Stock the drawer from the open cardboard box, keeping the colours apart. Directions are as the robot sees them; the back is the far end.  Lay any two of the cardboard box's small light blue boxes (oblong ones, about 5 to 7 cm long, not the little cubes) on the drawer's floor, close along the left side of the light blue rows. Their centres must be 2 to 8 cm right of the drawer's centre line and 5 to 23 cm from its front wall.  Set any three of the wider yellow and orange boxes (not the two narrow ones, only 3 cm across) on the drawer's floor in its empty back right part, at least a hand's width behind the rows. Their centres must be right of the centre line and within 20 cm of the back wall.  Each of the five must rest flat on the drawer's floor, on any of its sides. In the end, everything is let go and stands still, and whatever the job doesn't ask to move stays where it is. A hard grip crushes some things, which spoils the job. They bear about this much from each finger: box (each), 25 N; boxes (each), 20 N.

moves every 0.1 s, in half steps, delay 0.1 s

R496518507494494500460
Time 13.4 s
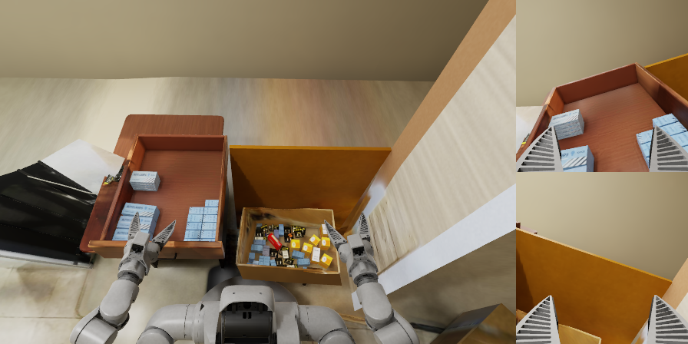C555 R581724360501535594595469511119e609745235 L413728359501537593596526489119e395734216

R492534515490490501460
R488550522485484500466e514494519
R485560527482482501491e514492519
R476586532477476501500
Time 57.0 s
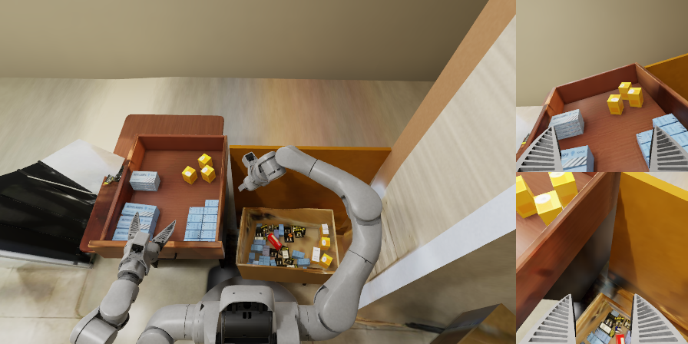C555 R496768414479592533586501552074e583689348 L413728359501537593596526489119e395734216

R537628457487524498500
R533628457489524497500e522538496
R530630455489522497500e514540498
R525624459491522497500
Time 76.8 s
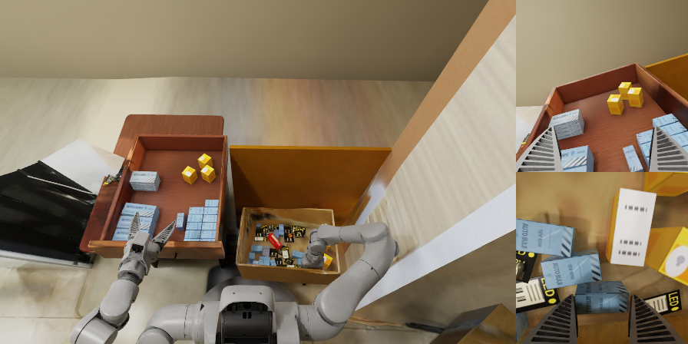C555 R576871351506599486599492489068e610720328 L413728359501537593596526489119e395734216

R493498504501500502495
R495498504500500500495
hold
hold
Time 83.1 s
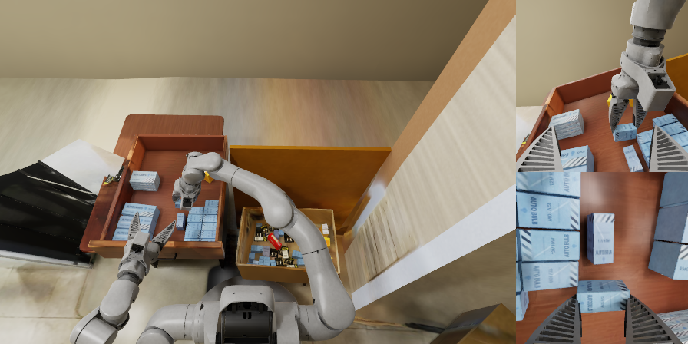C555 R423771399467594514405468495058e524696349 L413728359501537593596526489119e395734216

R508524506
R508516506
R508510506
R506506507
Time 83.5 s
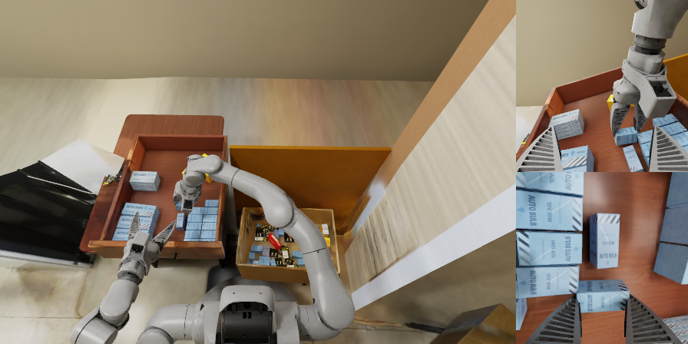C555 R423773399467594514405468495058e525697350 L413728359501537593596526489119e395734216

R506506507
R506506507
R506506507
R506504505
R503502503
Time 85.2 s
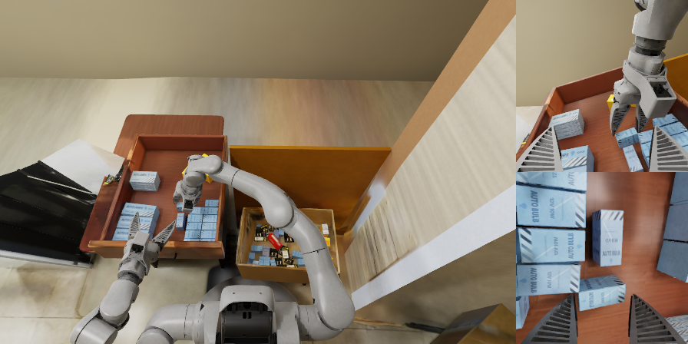C555 R424774400468594514405469495069e525696350 L413728359501537593596526489119e395734216

R504458499
R501446496
R508432498
R513420500499498504500
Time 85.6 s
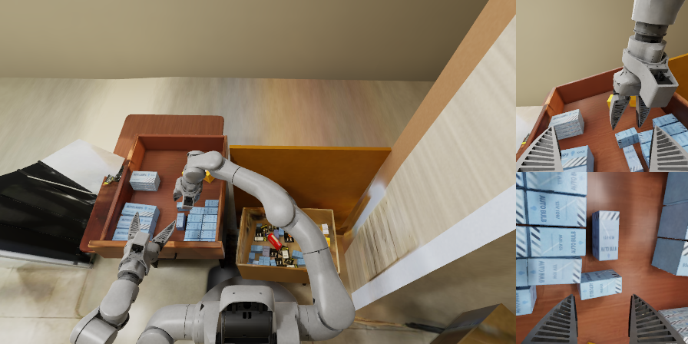C555 R426766400469594515405469496069e526693350 L413728359501537593596526489119e395734216

R530410503
R546406501
R549418498
R547432496
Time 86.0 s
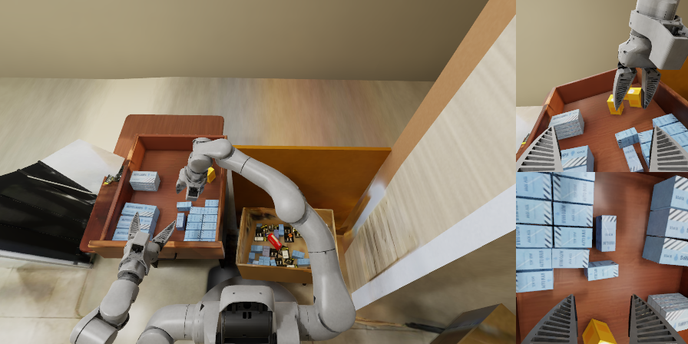C555 R434750400468594514405468495069e533685350 L413728359501537593596526489119e395734216

R538448495500500500500
R532458495
R515474493e512470492
R503484495e502478491
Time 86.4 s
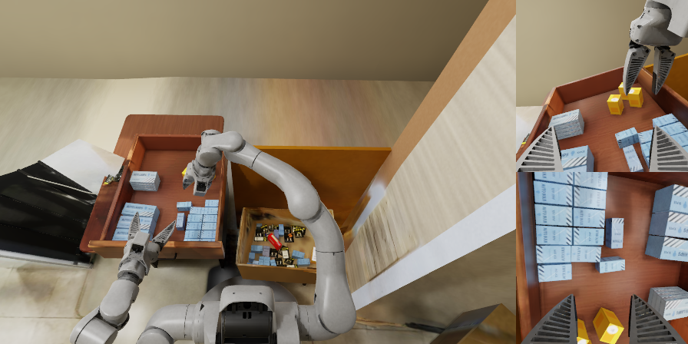C555 R441743400468594514405468496069e539679350 L413728359501537593596526489119e395734216

R496488495
R494492495
R496494495
R496494495
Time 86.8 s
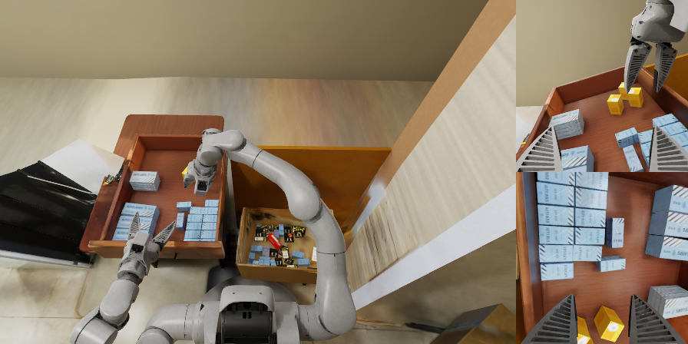C555 R441742400468594515405468496069e539677350 L413728359501537593596526489119e395734216

R497496497
hold
hold
hold
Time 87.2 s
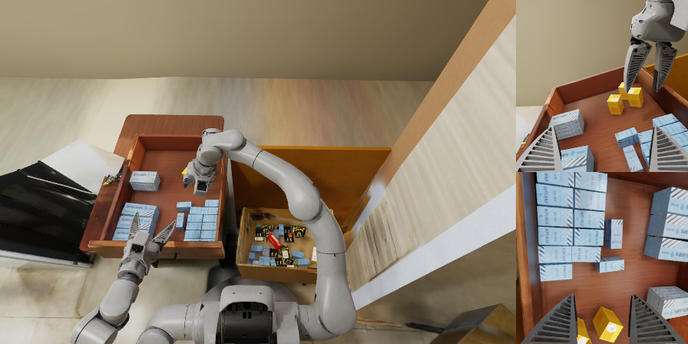C555 R441742400468594514405468495069e539677350 L413728359501537593596526489119e395734216

hold
hold
hold
hold
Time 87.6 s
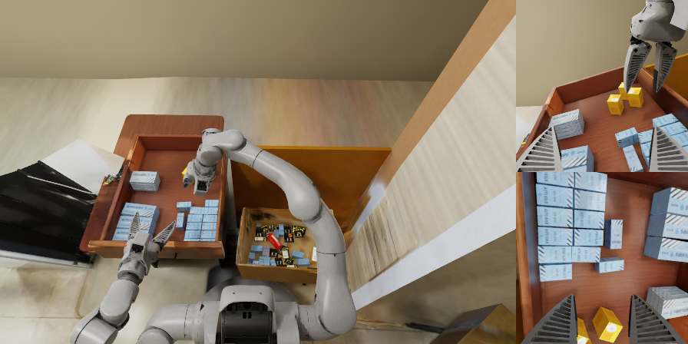C555 R441742400468594514405468495069e539677350 L413728359501537593596526489119e395734216

hold
hold
hold
hold
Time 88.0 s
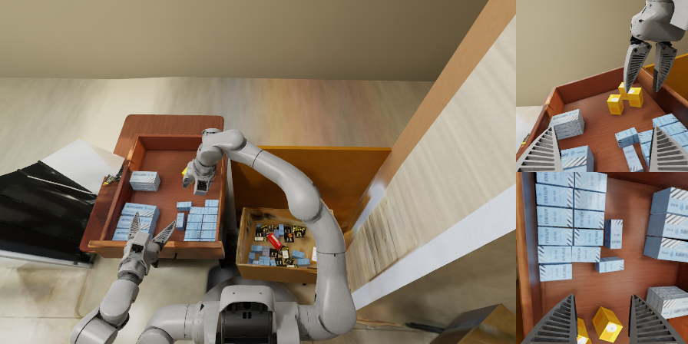C555 R441742400468594514405468495069e539677350 L413728359501537593596526489119e395734216

hold
hold
hold
hold
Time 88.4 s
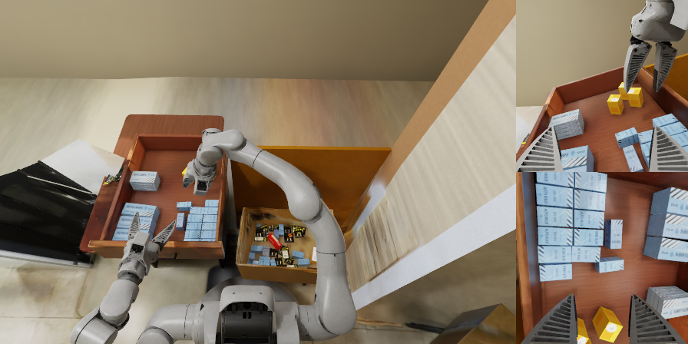C555 R441742400468594514405468495069e539677350 L413728359501537593596526489119e395734216

done
